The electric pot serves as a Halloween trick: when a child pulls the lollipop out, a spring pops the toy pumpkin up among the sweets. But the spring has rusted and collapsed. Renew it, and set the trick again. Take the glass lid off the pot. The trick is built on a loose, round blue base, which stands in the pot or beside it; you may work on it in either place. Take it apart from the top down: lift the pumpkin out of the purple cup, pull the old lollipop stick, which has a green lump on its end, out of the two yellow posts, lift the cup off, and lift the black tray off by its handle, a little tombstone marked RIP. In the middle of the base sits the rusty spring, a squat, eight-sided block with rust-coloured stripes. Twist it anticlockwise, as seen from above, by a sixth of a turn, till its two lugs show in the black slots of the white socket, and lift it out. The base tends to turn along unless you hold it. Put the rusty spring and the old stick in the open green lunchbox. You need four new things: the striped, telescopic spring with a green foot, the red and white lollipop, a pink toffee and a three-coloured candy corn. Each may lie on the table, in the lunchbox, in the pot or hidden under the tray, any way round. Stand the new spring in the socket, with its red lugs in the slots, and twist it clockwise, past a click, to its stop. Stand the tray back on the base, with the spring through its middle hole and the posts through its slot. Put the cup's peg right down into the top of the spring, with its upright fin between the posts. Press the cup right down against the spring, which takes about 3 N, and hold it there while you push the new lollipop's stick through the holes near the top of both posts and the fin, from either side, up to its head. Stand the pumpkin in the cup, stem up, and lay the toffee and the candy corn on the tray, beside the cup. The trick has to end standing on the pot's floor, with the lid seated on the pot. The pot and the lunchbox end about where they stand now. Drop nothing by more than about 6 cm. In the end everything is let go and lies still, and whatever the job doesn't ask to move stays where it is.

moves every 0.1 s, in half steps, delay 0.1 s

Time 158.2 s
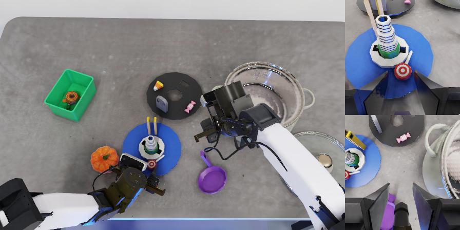C561 R530689346482590539591500542036 L485721330536562570589499455041

L507506510503502499500
L507506508
L505504504
hold
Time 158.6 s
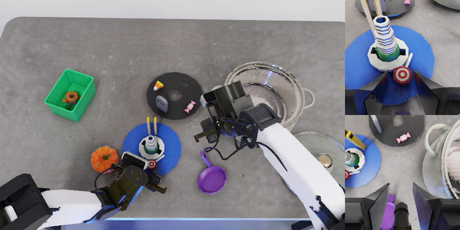C561 R530689346482590539591500542036 L486722331536561570589499454041

L501500503500500500460
L502502501499500502460
L502502501499500502472
L500502500500500500472
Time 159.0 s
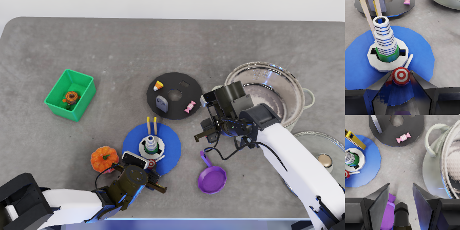C561 R530689346482590539591500542036 L486722332536561570589499454029

L500502500500500500472
hold
hold
hold
